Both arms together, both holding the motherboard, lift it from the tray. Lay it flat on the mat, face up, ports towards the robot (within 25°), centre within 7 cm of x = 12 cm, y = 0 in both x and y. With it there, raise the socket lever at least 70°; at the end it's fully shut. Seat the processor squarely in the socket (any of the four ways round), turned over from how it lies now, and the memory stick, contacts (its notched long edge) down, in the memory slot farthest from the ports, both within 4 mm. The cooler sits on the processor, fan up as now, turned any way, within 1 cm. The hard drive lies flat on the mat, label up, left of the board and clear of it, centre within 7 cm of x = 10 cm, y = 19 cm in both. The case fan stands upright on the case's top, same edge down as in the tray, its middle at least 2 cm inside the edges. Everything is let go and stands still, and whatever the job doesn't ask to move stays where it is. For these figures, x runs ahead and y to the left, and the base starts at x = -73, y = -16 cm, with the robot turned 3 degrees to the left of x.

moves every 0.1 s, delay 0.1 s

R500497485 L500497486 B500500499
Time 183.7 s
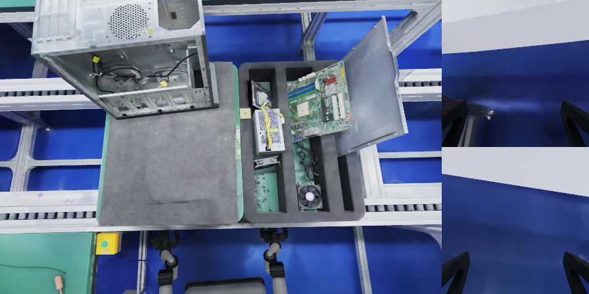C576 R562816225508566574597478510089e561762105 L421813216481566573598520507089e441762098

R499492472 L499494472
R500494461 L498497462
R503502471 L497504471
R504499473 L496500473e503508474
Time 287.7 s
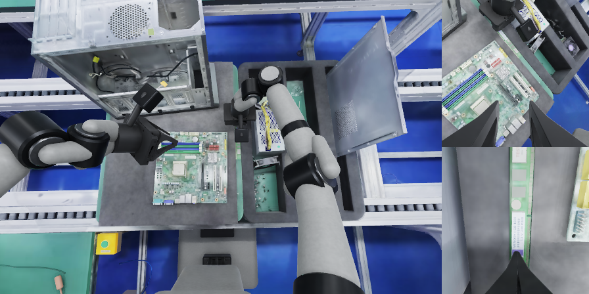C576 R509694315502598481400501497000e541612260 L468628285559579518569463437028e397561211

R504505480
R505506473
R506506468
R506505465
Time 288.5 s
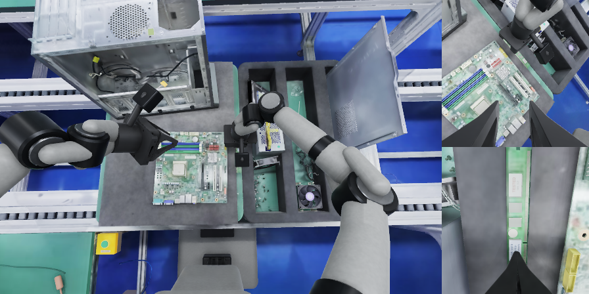C576 R510694294501598482400500498000e562607251 L468628285559579518569463437028e397561211

R504509461
R505508461497501499500
R505507459497501499500
R505509458497501499500
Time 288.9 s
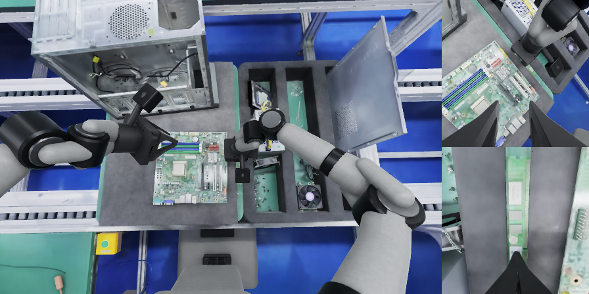C576 R510694283501598483400500498000e569604245 L468628285559579518569463437028e397561211

R504509458497500499500
R505509458497500499500
R505508456496500499500
R505508458496501499500
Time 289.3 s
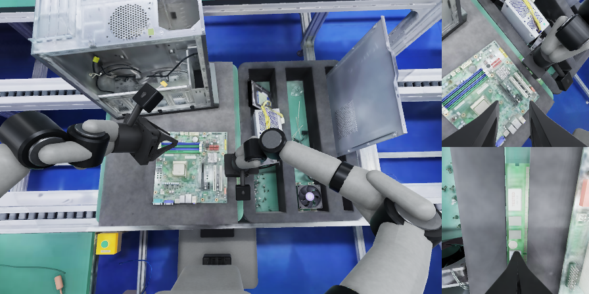C576 R510694271500598483400500497000e574601240 L468628285559579518569463437028e397561211

R504508455496501499500e512497485
R504508456495500499500
R504509479497502499500
R503509480
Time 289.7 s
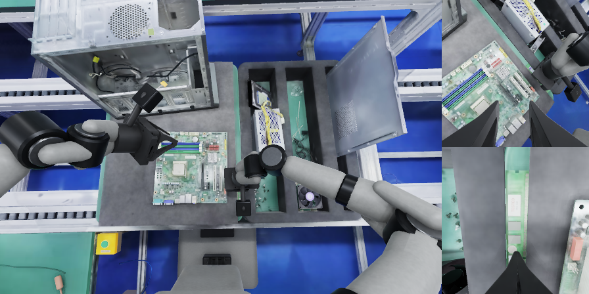C576 R510694263501599483400500498000e577599237 L467628285559579518569463437028e397561211

R502508476496500500500
R503507474496500500500
R503507475496501499500
R503506477496501499500
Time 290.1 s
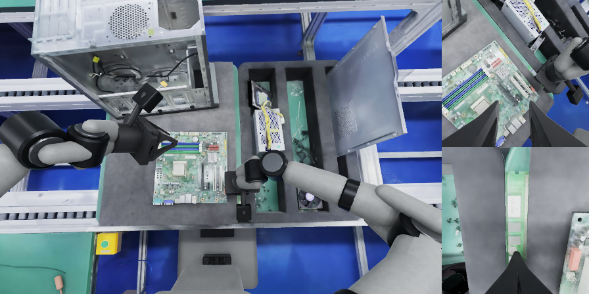C576 R510694259500599484400500498000e578598236 L467628285559579518569463437028e397561211

R502505478496500499500
R503505479496500499500
R503505482496501499500
R503505485497501499500
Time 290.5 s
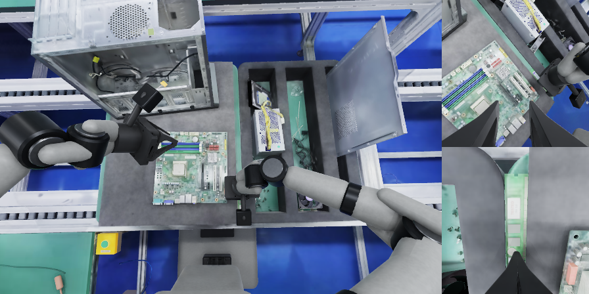C576 R510694256500598482400500498000e579598235 L467628285559579518569463437028e397561211

R503504488
R503504489
R503503490
R500500500500500500500
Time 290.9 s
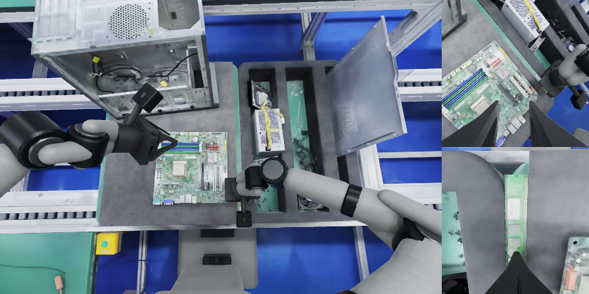C576 R510694255500598482400500498000e579598234 L467628285559579518569463437028e397561211

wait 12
R500500497
R501500494
R501501487
R503503481
R503502474
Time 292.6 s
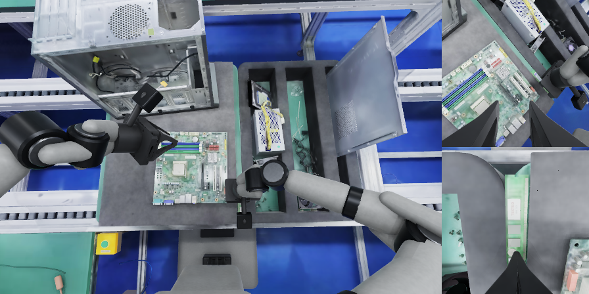C576 R511694254501599484400500498000e580597233 L467628285559579518569463437028e397561211

R502501471
R502503472
R501504482
R500503484
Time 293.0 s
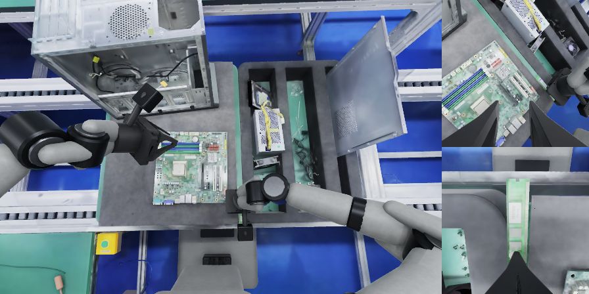C576 R511694246501599484400500497000e582596230 L467628285559579518569463437028e397561211

R500502484
R501502482
R501502482
R500503483
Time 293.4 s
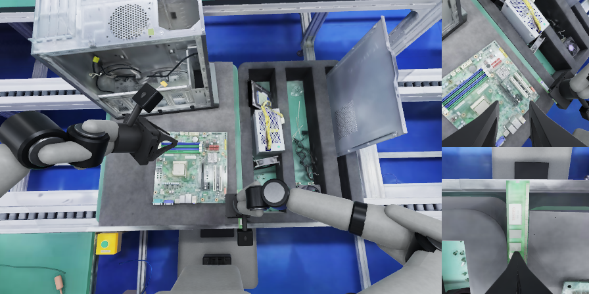C576 R511694243501599484400500497000e582596229 L467628285559579518569463437028e397561211

R500505484
R500503483
R500503483496501500500
R500503484496500500500
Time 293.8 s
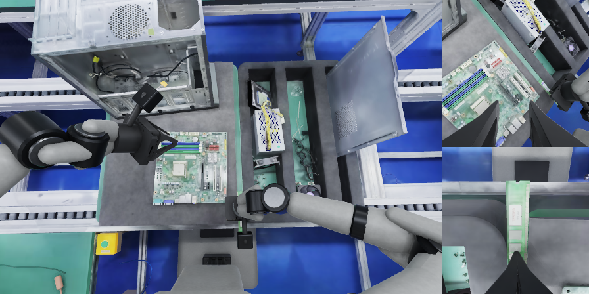C576 R511694242501599486400500497000e583596228 L467628285559579518569463437028e397561211

R500503486496500500500
R500502486496501500500
R500500500500500500500
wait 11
R501493495499501500536
R501486491499501500536
R502488482498500499526
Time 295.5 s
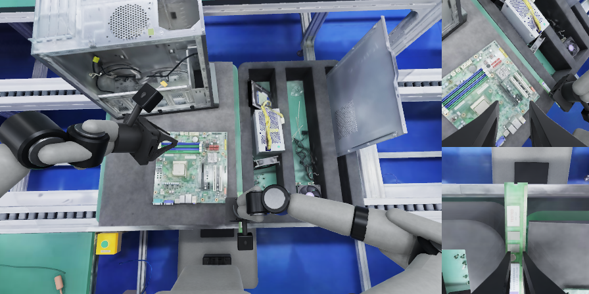C576 R512693240501599485400501498030e583595227 L467628285559579518569463437028e397561211

R499491480498500500506
R500496481497500500500
R501497491
R500497492e497490501
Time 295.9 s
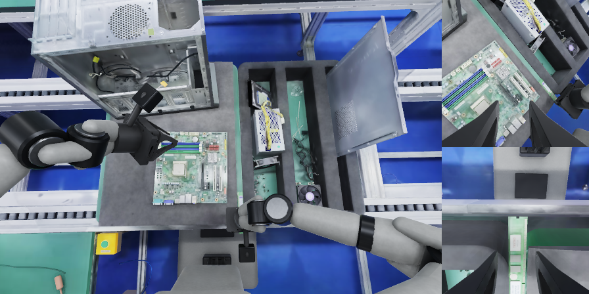C576 R512692234501598481400501497035e584593225 L467628285559579518569463437028e397561211

R499497490e497489501
R498496494500500500500
R498496498
R498496494
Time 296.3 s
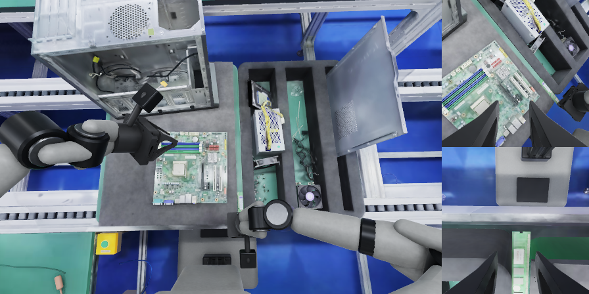C576 R512691230502598480400502497035e584591225 L467628285559579518569463437028e397561211

R498496492499500500500
R499497494e497492502
R499497496e496491503
R497497499
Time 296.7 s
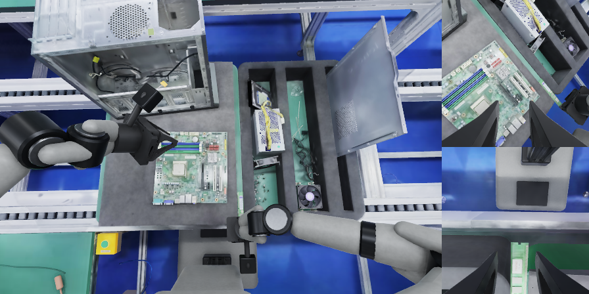C576 R512691226502598479400501496035e583590225 L467628285559579518569463437028e397561211

R498497503
R498498501
R499498501
R499498501
R499498501
R499498500
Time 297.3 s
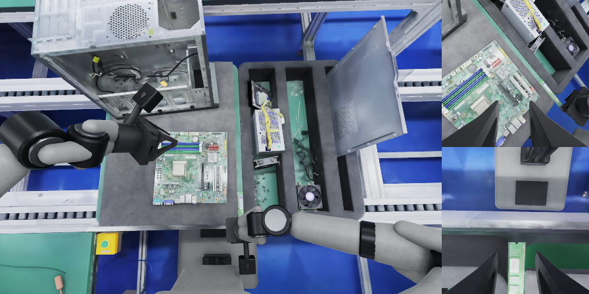C576 R511690227502598479400501496035e583589225 L467628285559579518569463437028e397561211

hold
hold
hold
R500503500
R500507500
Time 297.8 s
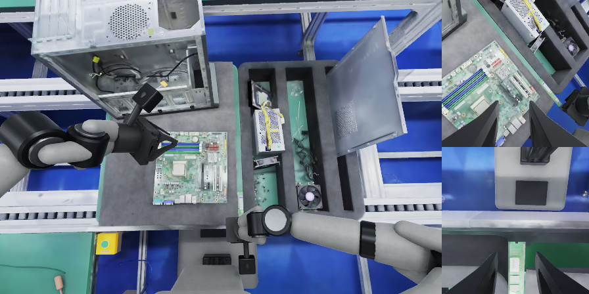C576 R511690227502598480400501496035e583589225 L467628285559579518569463437028e397561211

R500508499
R500509499500501500500
R500508499
R501509499e496500506
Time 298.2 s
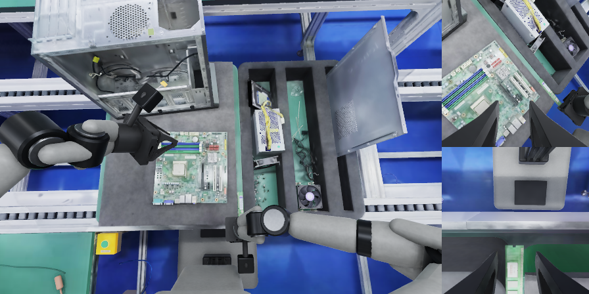C576 R511693227501598480400501498035e582590226 L467628285559579518569463437028e397561211

R501507499e495499506
R500502502501499500495
R500500504501500501495
R500500503501500500490
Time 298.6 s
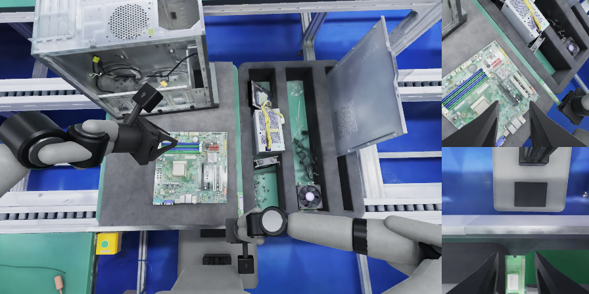C576 R511695225500598479400500497031e581591228 L467628285559579518569463437028e397561211

R501500503500500500490
R501500503500500500490
R501500502500500499490
R500499501500499500491
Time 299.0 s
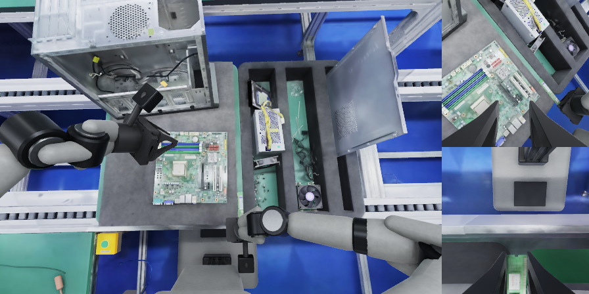C576 R511696226501598479400500498018e581591228 L467628285559579518569463437028e397561211

R499499500500499500492
R499499500500500500495
R500499500500500500495
R500499500500500500505
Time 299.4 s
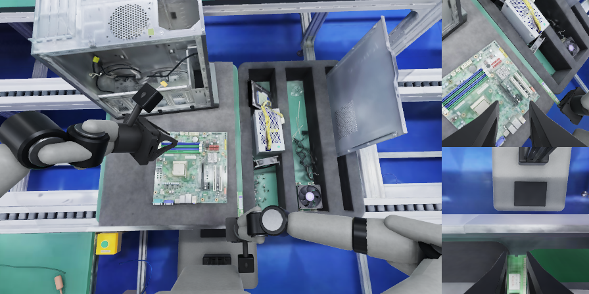C576 R511695226501598479400500497017e582590227 L467628285559579518569463437028e397561211

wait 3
R500485501 L501500500
R500470500 L501501500
R501463508501506501500 L501502501
R503466514500511500500 L502502501
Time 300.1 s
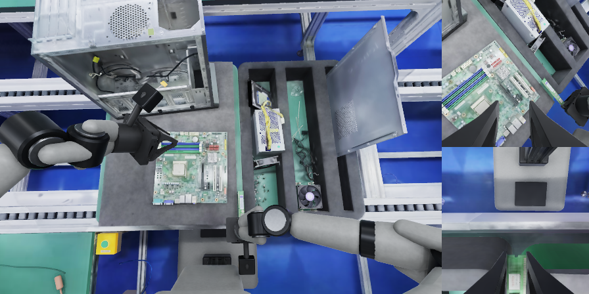C576 R511687227500598479400500501017e583585224 L467628285559579519569463437028e397561211

R507474519500516499500 L503502501
R505479520500518500500e500478483 L503502501
R506482520500520500500e499479485 L503503501
R506482522500519501500 L503503501
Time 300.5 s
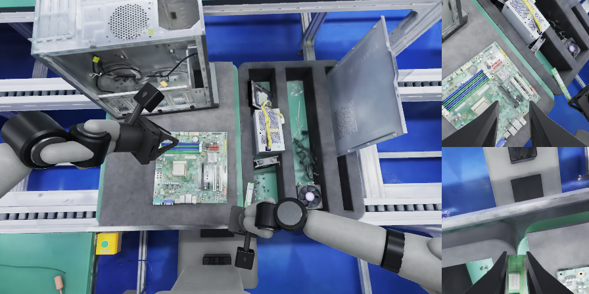C576 R512676235494598479403499524017e584577217 L468628286559579519569464437028e397561211

R508484523500520500500 L503503501
R507483525500521500500 L503503501
R507483523500520500500 L503503500
R507483522500520500500 L503504500
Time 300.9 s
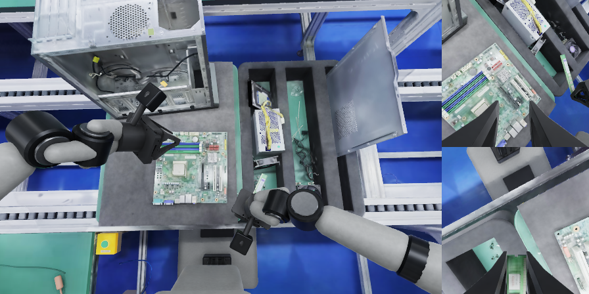C576 R514670243487597480414499550017e584572211 L469628286559579519569464437028e397561212

R507483522500520500500e496486491 L503504500
R507482522499519500500e495486492 L503505499
R507483524500519500500 L503504500
R504483522500519500500 L503504500
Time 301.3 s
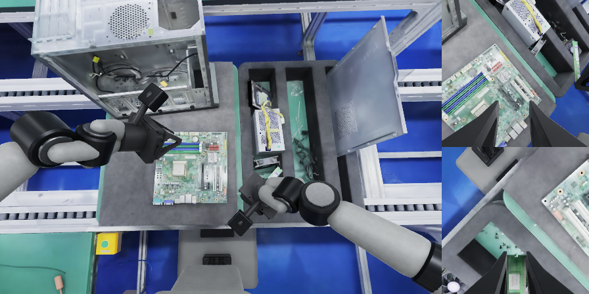C576 R516663252481597482431499572017e584569208 L470629286559579519569464437028e397561213

R504485521499520502500 L503504500
R503486520498519503500 L502505500
R501490519497519505500 L502505500
R498492518497518507500 L502505500
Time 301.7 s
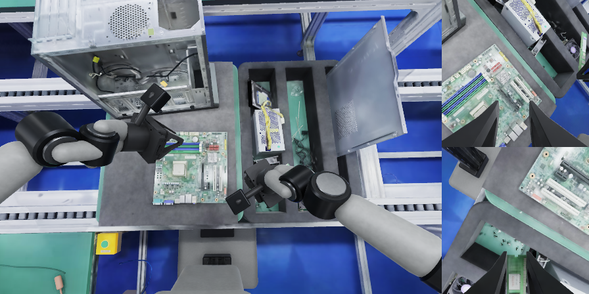C576 R516657260473595486452499588017e584568207 L470630287559578519568464437028e397562214

R497496515496517509500 L502504500
R496498513495517510500 L502504500
R496498513495517510500e499500504 L502504500
R495497513495516509500e499500504 L503504500
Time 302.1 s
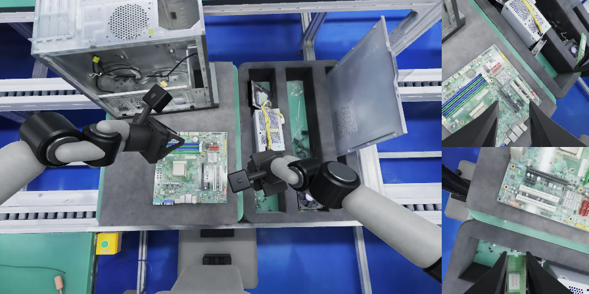C576 R513655266456589488475500597017e584569208 L471631287559578519568464436028e397562215

R494497512495515509500 L503505500
R492497512495515510500 L502505500
R495499513495516510500 L502505500
R495499513495517510500 L502504501
